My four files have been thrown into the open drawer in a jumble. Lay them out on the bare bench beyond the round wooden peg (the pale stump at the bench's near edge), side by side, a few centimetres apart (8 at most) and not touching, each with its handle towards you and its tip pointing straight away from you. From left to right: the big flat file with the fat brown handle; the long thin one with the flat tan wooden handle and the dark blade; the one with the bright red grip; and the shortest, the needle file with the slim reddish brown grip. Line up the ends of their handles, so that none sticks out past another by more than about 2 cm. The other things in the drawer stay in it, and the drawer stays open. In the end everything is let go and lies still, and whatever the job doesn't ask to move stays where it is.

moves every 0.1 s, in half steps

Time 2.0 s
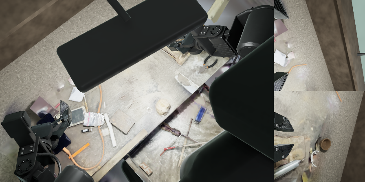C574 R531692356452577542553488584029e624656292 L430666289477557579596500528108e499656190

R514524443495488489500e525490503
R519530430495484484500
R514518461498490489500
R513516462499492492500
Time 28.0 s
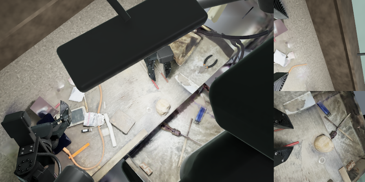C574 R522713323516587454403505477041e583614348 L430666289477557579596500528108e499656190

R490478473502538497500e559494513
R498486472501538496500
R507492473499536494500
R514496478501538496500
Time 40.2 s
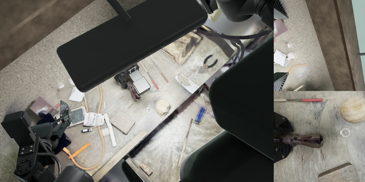C574 R491724320506599492415500448029e557611338 L430666289477557579596500528108e499656190

R498508496
hold
hold
hold
R498500499498498499514
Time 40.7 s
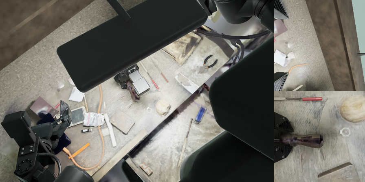C574 R491724320506599491415500447029e557612338 L430666289477557579596500528108e499656190

R498500499498498499513
R497484500499500502511
R499470504e519500514
R499446519495496504500e530492524
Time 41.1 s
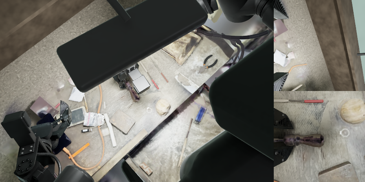C574 R491720320505599490416499446040e559611339 L430666289477557579596500528108e499656190

R498434520487496508500
R524444515489496515500
R550458506489496522500
R558474498490496517500
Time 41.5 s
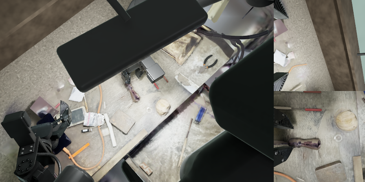C574 R497710322494598482418485444040e573607348 L430666289477557579596500528108e499656190

R557490489495500514500
R560500475498500513500e593512518
R572508466498500513500e599518513
R549508474497502508500
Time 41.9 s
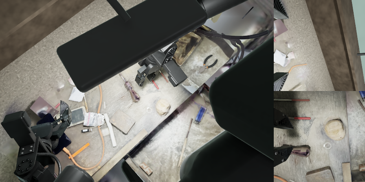C574 R508710318484597481420476445040e591608352 L430666289477557579596500528108e499656190

R549508474498502506500
R556510471500502510500
R573516461499504509500
R550512472
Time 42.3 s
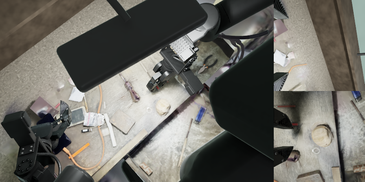C574 R517711312477596482420471447040e604609351 L430666289477557579596500528108e499656190

R549508469500504503500
R555506468505506506500
R573510454502506504500
R551508468
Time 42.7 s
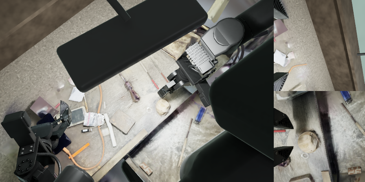C574 R527711306472595485420468449040e616611349 L430666289477557579596500528108e499656190

R548510468503506500500
R553514464509510501500
R570518444506510499500
R549514459502506497500
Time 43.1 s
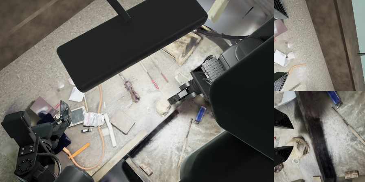C574 R536713300469595493417470453040e624614345 L430666289477557579596500528108e499656190

R543526462504506495500e523532475
R543538464510510497500e518548468
R557548445509512494500
R542534456504506495500
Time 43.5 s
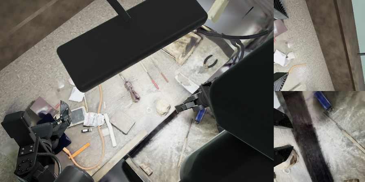C574 R543719294470595502413474457040e627622339 L430666289477557579596500528108e499656190

R532542456502506494500
R528554468509510494500
R541568450507510490500
R531548463503506492500
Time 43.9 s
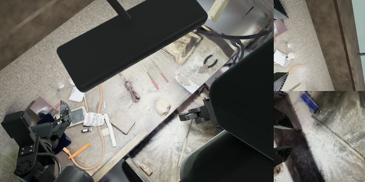C574 R548728288473596509410478463040e624632334 L430666289477557579596500528108e499656190

R524548463502506494500
R521558468505512494500
R527568456504514491500
R521546468502508494500
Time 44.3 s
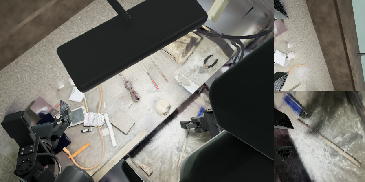C574 R552738282478596514406482471040e621641326 L430666289477557579596500528108e499656190

R517544463500512493500
R517552460500522493500
R514548453497518493500e492544440
R513534455494522491500
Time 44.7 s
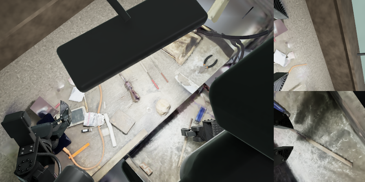C574 R554746275484597517402486485040e619648316 L430666289477557579596500528108e499656190

R506526457490532490500
R502514452486532492500
R500504458486530492500
R500500473490518493500
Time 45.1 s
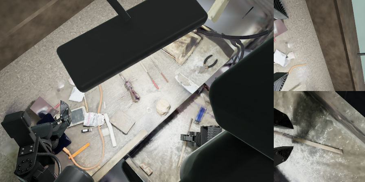C574 R554747268492599511401491508040e618653308 L430666289477557579596500528108e499656190

R498498479492516494500
R500498480492518494500
R496496478491516496500
R497496480492512497500
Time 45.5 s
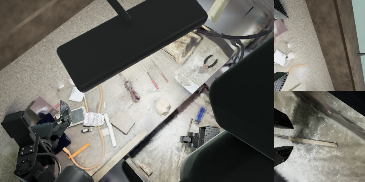C574 R553746265496600506402495520040e617655305 L430666289477557579596500528108e499656190

R497500483494512495500
R498504482492514494500
R496506482492514494500
R498506486494512495500
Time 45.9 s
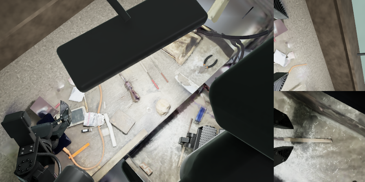C574 R552746262500600501405499531040e616656302 L430666289477557579596500528108e499656190

R499504492497506498500
R501504496
R502504497
R502504497
R502504497
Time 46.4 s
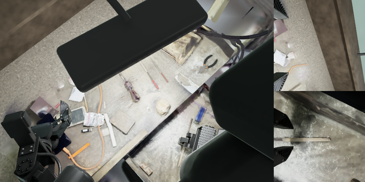C574 R552747261500600500406500533040e616656301 L430666289477557579596500528108e499656190

R502504497
hold
hold
hold
hold
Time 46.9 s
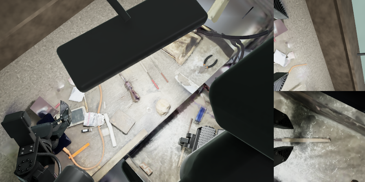C574 R552747261500600500405500532040e616656301 L430666289477557579596500528108e499656190

R500506500500500500485
R500512500500500500485
R500514500500500500489
R500514500
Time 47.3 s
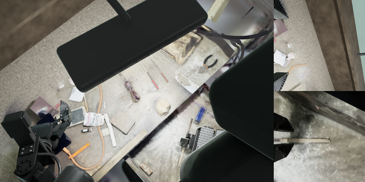C574 R553749261500600500405500532027e616657300 L430666289477557579596500528108e499656190

R500514503
R500514503
R499512502
R500510500
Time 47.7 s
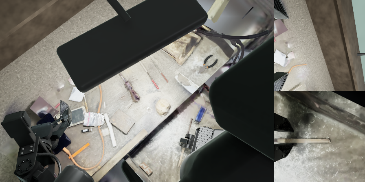C574 R553752261500600500405500532026e616657299 L430666289477557579596500528108e499656190

R500508500
R500506500
R499506502
R499506502
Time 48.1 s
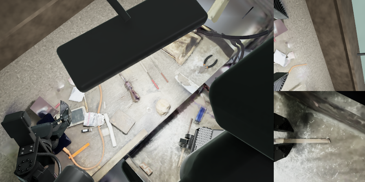C574 R552753261500600500405500532026e616657299 L430666289477557579596500528108e499656190

R499506502
R500500500
R500500500
hold
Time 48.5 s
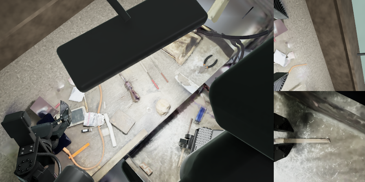C574 R553753261500600500405500532026e616657299 L430666289477557579596500528108e499656190

hold
hold
hold
R500498500500500500474
R500500500500500500474
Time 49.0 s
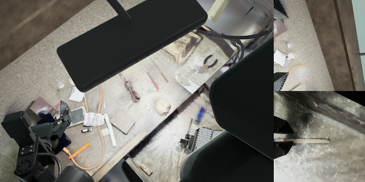C574 R553753260500600500405501532013e616657299 L430666289477557579596500528108e499656190

R499500502500500500483
R499500502500500500491
R499500502500500500491
R499500502500500500491
R499470502
R500440500
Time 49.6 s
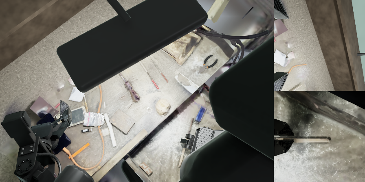C574 R552749261501600500405501532009e616657299 L430666289477557579596500528108e499656190

R498458499
R500488500
R503500502
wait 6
R509490509503496502491
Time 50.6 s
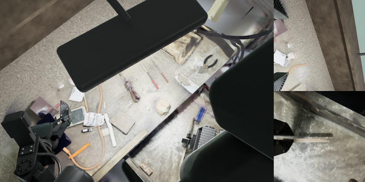C574 R553745261500600500405500532009e616656302 L430666289477557579596500528108e499656190

R517480515507492507491
R528478530513482512491
R537480541518476513492
R532466555517472510492
